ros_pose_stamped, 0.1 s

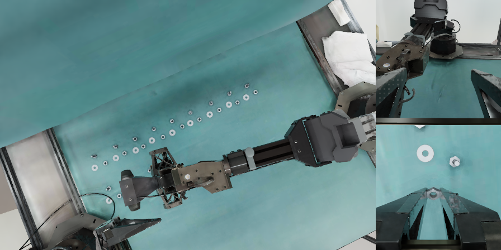R 101 180 51, 6 33 -94, 99 -15 0, 11. L 8 183 307, 3 -100 3, -100 -3 0, 62. Camera 136 75 760, 10 -5 -99, -42 -91 0
right_pose: {position: {x: 0.1011, y: 0.1798, z: 0.0510}, orientation: {x: -0.748, y: -0.642, z: -0.130, w: 0.108}}
right_gripper: {position: 0.0108}
left_pose: {position: {x: 0.0084, y: 0.1833, z: 0.3070}, orientation: {x: 0.500, y: -0.483, z: 0.514, w: 0.502}}
left_gripper: {position: 0.0624}

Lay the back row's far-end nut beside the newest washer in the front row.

right_pose: {position: {x: 0.0971, y: 0.1848, z: 0.0626}, orientation: {x: -0.742, y: -0.643, z: -0.144, w: 0.119}}
right_gripper: {position: 0.0000}
left_pose: {position: {x: 0.0084, y: 0.1834, z: 0.3070}, orientation: {x: 0.500, y: -0.483, z: 0.515, w: 0.502}}
